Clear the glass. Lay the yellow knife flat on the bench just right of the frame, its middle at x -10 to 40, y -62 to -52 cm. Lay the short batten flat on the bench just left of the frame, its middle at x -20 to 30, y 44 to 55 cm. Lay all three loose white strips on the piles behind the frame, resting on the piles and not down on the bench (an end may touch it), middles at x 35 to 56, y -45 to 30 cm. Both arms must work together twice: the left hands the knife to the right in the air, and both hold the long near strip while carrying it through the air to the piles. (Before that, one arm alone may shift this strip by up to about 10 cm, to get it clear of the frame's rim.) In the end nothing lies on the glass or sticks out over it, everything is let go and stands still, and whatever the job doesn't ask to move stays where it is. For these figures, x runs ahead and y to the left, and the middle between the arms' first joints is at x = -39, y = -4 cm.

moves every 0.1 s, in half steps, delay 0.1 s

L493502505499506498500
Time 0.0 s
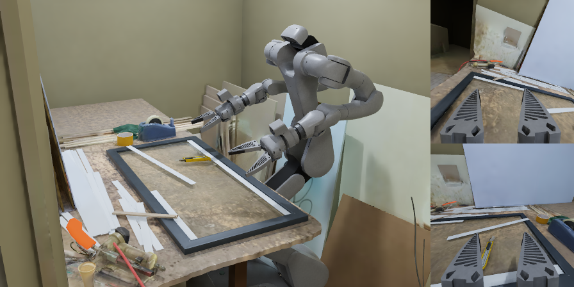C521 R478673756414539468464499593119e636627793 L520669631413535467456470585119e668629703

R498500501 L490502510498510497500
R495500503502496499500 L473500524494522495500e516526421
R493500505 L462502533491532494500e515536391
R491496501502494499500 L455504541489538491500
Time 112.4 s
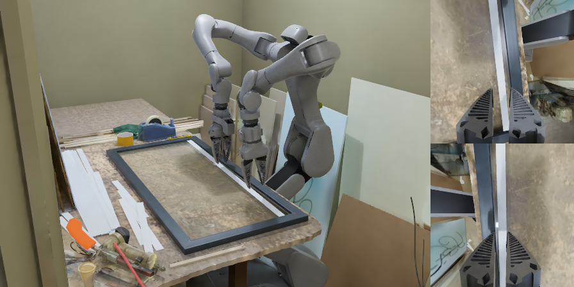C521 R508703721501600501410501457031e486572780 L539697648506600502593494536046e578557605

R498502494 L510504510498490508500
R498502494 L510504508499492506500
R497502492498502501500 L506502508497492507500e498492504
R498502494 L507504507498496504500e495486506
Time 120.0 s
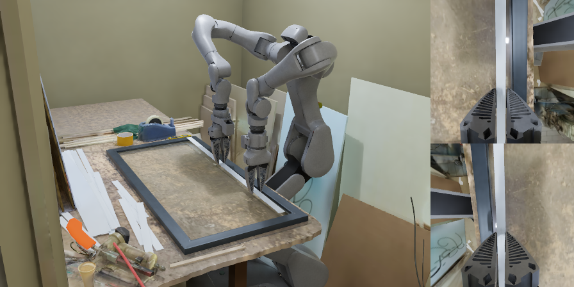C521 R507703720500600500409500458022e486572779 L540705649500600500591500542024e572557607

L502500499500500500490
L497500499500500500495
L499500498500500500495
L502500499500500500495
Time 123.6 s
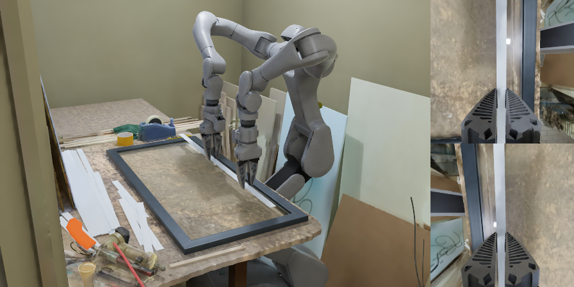C521 R493697716497600499409497458023e487569781 L526697645499600499591502542023e570551611

R443496484496502508500 L438498484495502511500
R444498482495502506500 L441500485497500509500
R442498482495502506500 L440500483497500509500
R442498482494502509500 L437500482494502509500
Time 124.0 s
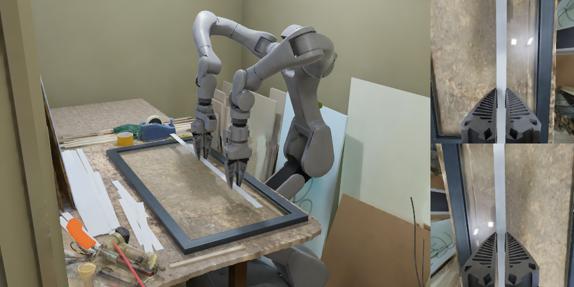C521 R482697713491600496410491458023e487568782 L515697642492600497590508542023e567551613

R442498482494502509500 L437500482494502509500
R442500482496500508500 L437500482495502511500e483516500
R443500484496500508500 L438500484495502511500e486520497
R446500481496502508500 L444504482494500509500
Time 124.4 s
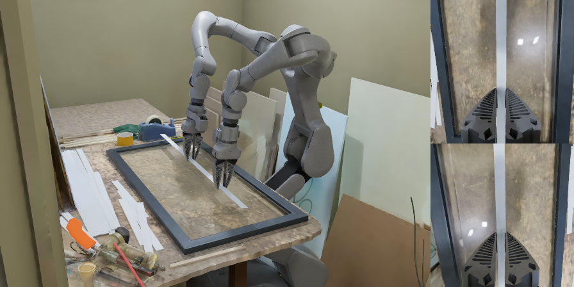C521 R470696710484599494410483459023e487569782 L502697640485599494590516541023e563552614

R446500481496502508500 L444504482494500509500
R446502481494500509500 L443502481494502509500
R445502484493500507500 L442500482496502508500
R443502484495502506500 L440500483496502508500
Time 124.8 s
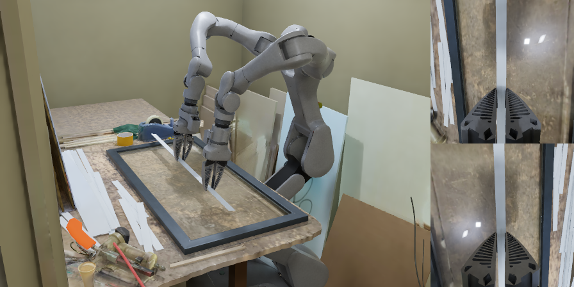C521 R460696707479597490412477459023e487569782 L492697637480598491589522541023e559554615

R444502485496502508500 L439500486494500509500
R444504485496500508500 L441500485494500509500e482520502
R445504484496500508500 L443502484494502509500e484522501
R449504482496500508500 L447504483496500508500
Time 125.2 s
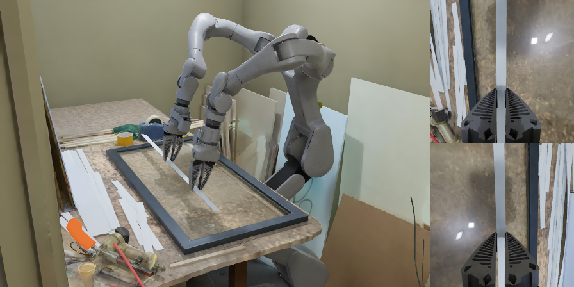C521 R448695705473595488413470461023e486571782 L480696634474596488587529539023e555556617

R447504483496500508500 L445502484496500508500
R444502485496502508500 L440500483495502511500
R442504486496502508500 L438500484495502511500
R442504486496500508500 L439500486494502509500
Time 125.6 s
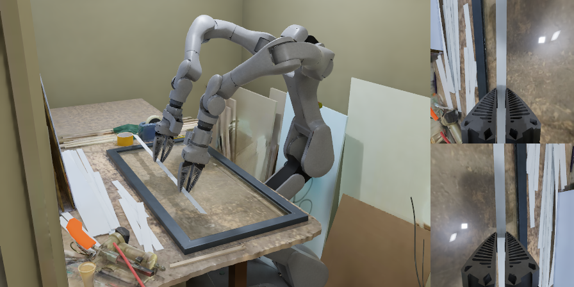C521 R437695702467593485415464462023e486573781 L468696631468594486585535539023e552559618

R442504486496500508500 L439500486494502509500
R445504487496502508500 L441500485494502509500e480524506
R445504487496502508500 L441500485494502509500e482526505
R445506484496500508500 L445504484496500508500
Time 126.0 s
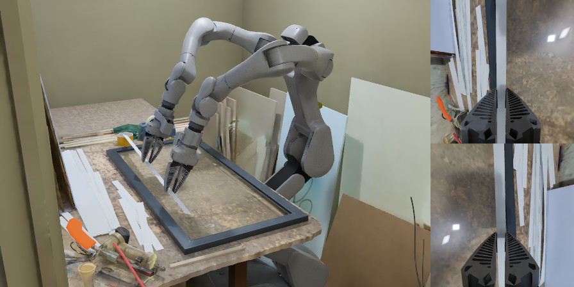C521 R425694699461590483417457464023e485576779 L456695628461591483583542537023e547562621

R445506484496500508500 L445504484496500508500
R444504485497500509500 L442502486496500508500
R443506488497500509500 L442502489494502509500
R443508491496500508500 L440504490495502511500
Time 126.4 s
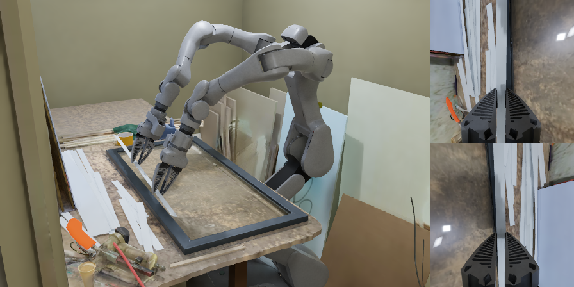C521 R412694696454587480421450465023e485580777 L443695625455587480580549536023e543567624

R443512495496500508500 L441506495495502511500
R443512495497500509500 L441508495494500509500
R443514498497500509500 L442510496494500509500
R443514498496500508500 L440510497494502509500e478538517
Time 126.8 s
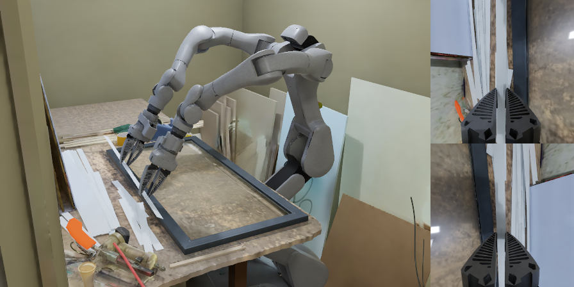C521 R402695695449583478424445466023e484584776 L433696624450584478576554535023e538571627

R443516498496502508500 L442510496494502509500e480540516
R446516496496500508500 L446514496494500509500
R446516496497500509500 L446514496494500509500
R442514496495500511500 L442510496495500511500
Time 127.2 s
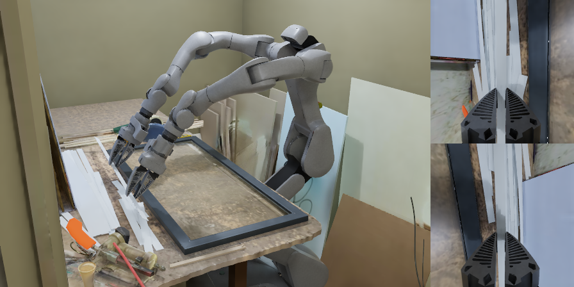C521 R390696694444579475428439468023e484590774 L421697623444579475573561532023e534578632

R443518495496500508500 L443514495496500508500
R449520496497500507500 L448516495495502506500
R471516496 L471512496
R479520495 L479516495
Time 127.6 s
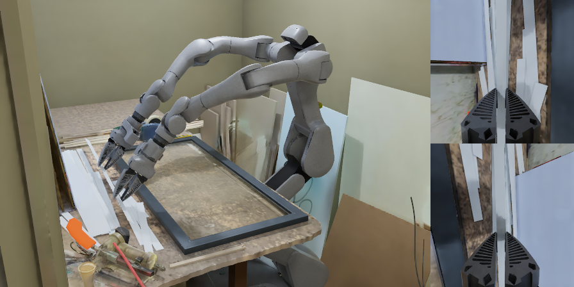C521 R380698694440575474431434469023e485598771 L411699622440576474570565531023e530584638

R477522491 L477518491
R477522491 L477520491
R485518493 L484516494
R491518494 L489514495
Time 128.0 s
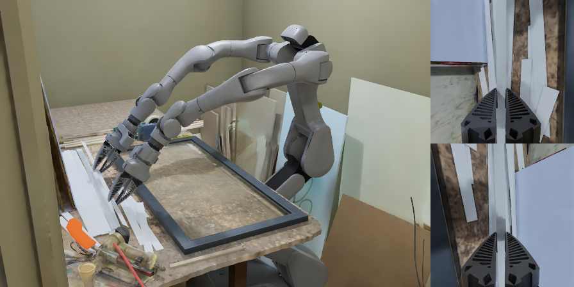C521 R375701692440575474431434469023e486604766 L406702621440576474569565531023e528589643

R494518495 L492514496
R495518496 L495514496
R496516498 L495512496e499518503
R496514498 L495512496
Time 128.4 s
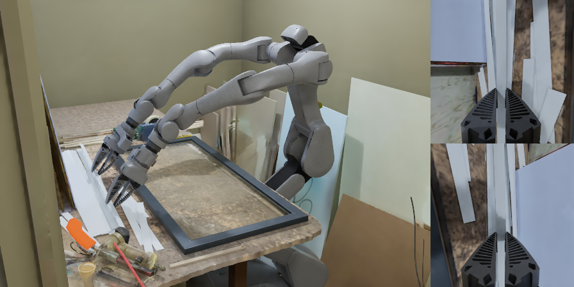C521 R373703692440575474431434470023e488608764 L404704621440576474569565530023e527592645

R499512496 L501514494
R502512496 L502510496
R502512499 L501508497
R502510499 L501506497
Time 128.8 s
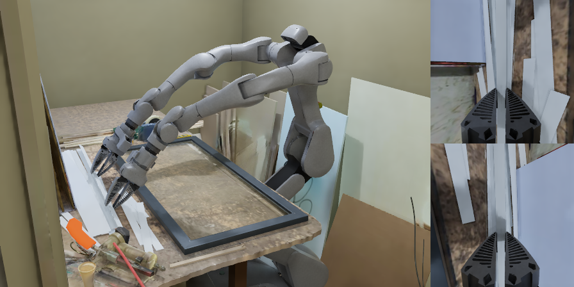C521 R373705692440575474431434469023e489610763 L404706620440576474570565531023e527594646

R502506499 L501504497
R502504499
R502504499
hold
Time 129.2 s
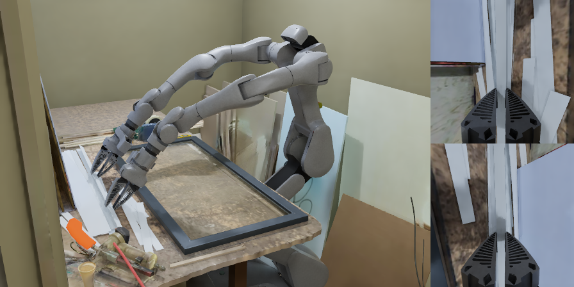C521 R373705692440575474431434469023e489611762 L404706620440576474570565531023e527594646

hold
hold
hold
hold
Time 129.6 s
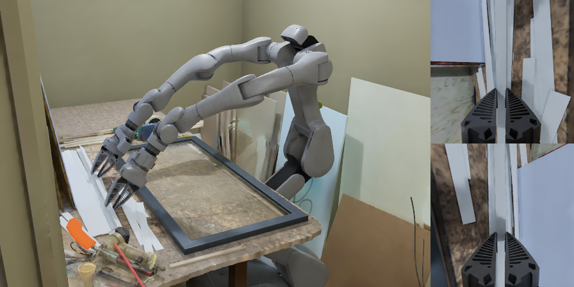C521 R374706691440576474431435470023e489611762 L404706620440576474570565530023e527594646

hold
R500500500500500500514 L502500499501500502514
R500500500500500500510 L502500499501500502510
R500500500498500501506 L501500497500498500505
hold
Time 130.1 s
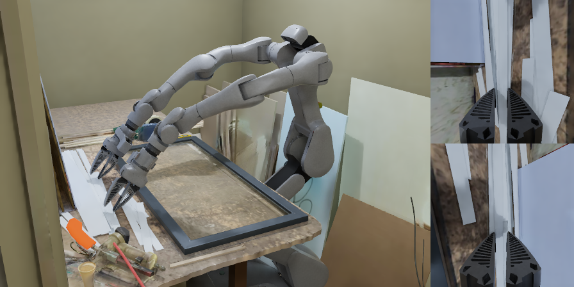C521 R374706691440575473431434469032e489611762 L404706620440576474569566530033e527594645

hold
R498496501 L503502501
R498496501
hold
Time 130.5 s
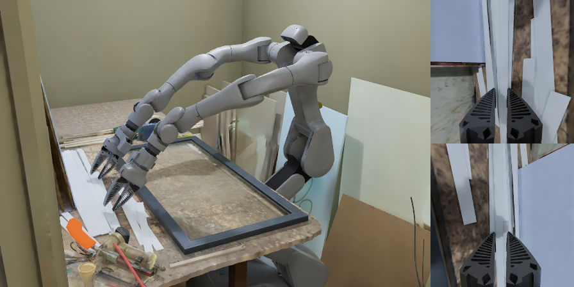C521 R374706691440575473431434469032e489611763 L404706620440576474569565530032e527594646

R503494501 L503496501
R507490503 L507490503
R512476507 L513476505
R518466512 L519462504
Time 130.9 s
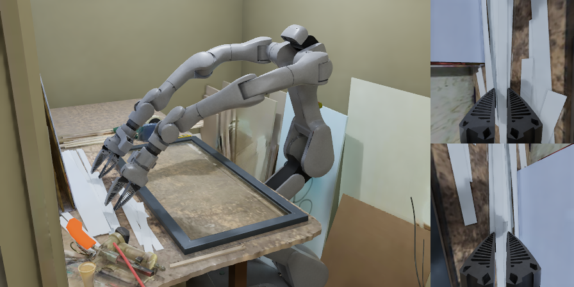C521 R376704691440575473431434470032e487606766 L406705621440576474570565530032e528591643

R523450513 L525448505
R527442515 L531440506
R526438516 L529438507
R526442516 L528440505
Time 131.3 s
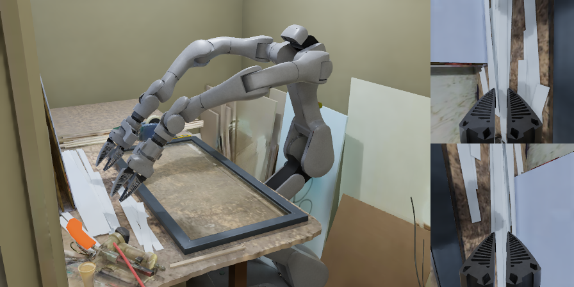C521 R382693694440575473431434470032e485594773 L413694624441576474570565530032e532582635

R518456512 L519454504
R511472509 L512468499
R503488508 L504484499
R502496506 L502492499
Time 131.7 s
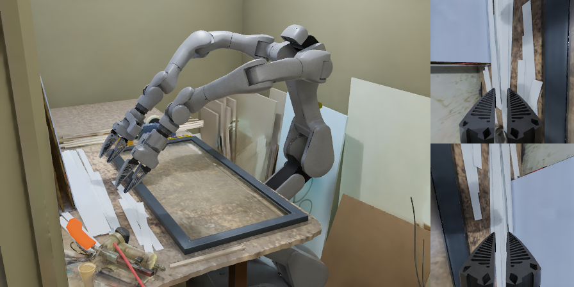C521 R384688694440575473431434470032e484588776 L415689624440576474569565530032e534578632

R501500504 Le504504492
R501502504
R501502504 L503504498
R501502504 L502504499
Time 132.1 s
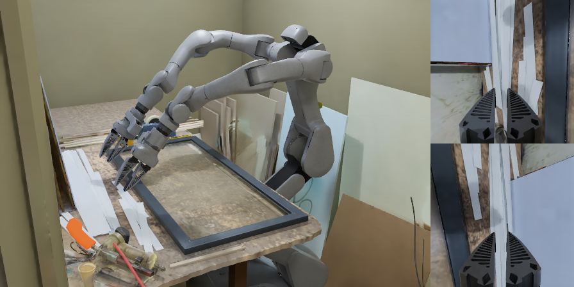C521 R384688695440575473431434470032e484587777 L415689624440576473569565531032e534578631

hold
hold
hold
hold
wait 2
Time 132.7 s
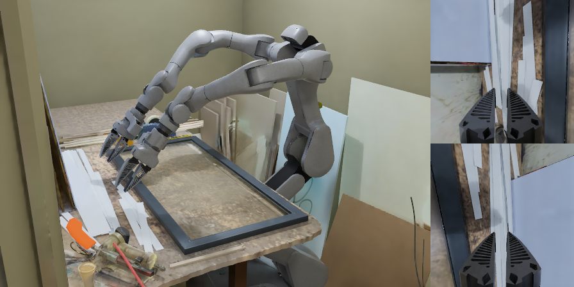C521 R384688695440575473431434470032e484587777 L415689624440576474569565531032e534578631

hold
hold
hold
hold
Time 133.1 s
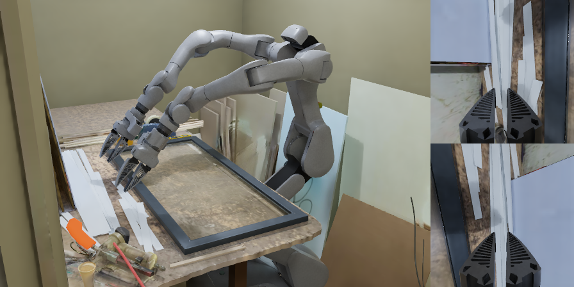C521 R384688695440575473431434470032e484587777 L415689624440576474569565531032e534578631

hold
hold
hold
hold
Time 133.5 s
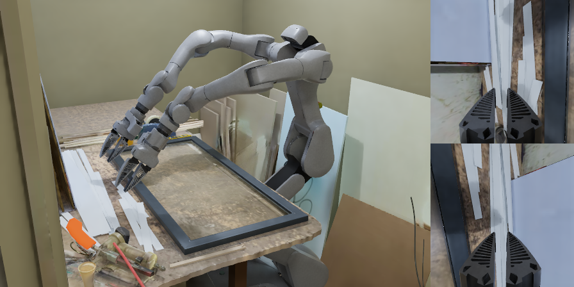C521 R384688695440575473431434470032e484587777 L415689624440576474569565531032e534578631

hold
hold
hold
hold
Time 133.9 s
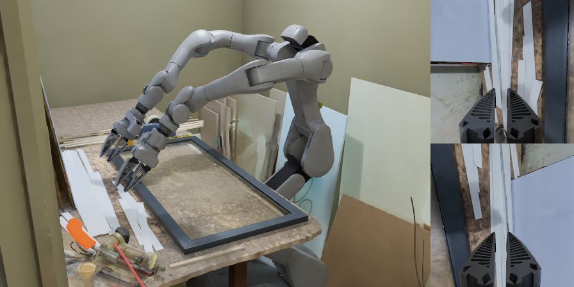C521 R384688695440575473431434470032e484587777 L415689624440576474569565531032e534578631

done
